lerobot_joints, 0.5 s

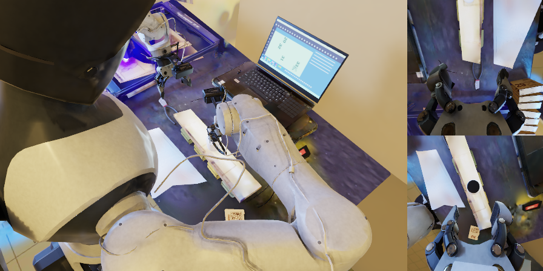R joints 16 -52 -13 -114 3 10 52, 381 -4 210, 20 45 -87, 92 -40 0, 75. L joints 132 54 -95 -93 38 -39 28, 393 273 165, -3 -50 -87, -100 7 0, 103. Camera 6 -379 915, 37 46 -81, 78 -63 0
{"right_j1.pos": 16.1, "right_j2.pos": -52.1, "right_j3.pos": -13.5, "right_j4.pos": -113.9, "right_j5.pos": 2.8, "right_j6.pos": 9.6, "right_j7.pos": 52.3, "right_grip.pos": 62, "left_j1.pos": 131.8, "left_j2.pos": 53.5, "left_j3.pos": -95.2, "left_j4.pos": -93.4, "left_j5.pos": 37.9, "left_j6.pos": -39.1, "left_j7.pos": 28.0, "left_grip.pos": 86}

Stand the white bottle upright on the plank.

{"done": true}
